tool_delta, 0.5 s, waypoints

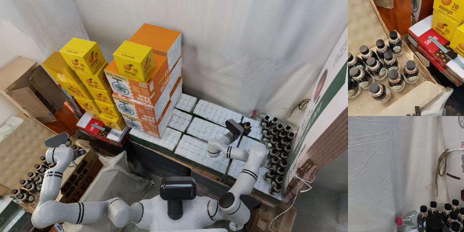R 406 1097 620, 72 36 60, 64 0 -77, 35. L -526 1037 422, -21 91 37, 87 0 50, 46. Camera 1303, -2 84 54, 100 2 0

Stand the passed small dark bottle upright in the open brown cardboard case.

R476405434560503477465 L465593480477501549501
